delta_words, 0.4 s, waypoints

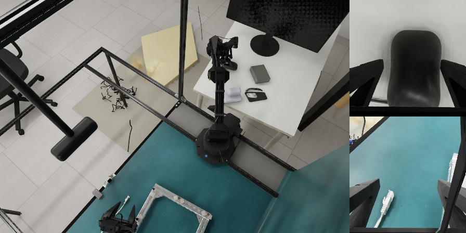R -216 1106 129, 23 33 92, 97 -8 -22, 62. L 360 1169 1017, 64 77 -9, -17 2 -99, 61. Camera 1220, 0 89 46, 100 0 0

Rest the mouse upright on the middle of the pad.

R right 0 tipaway 0 L left 2 down 15 near 3 tipnear 2 open 1
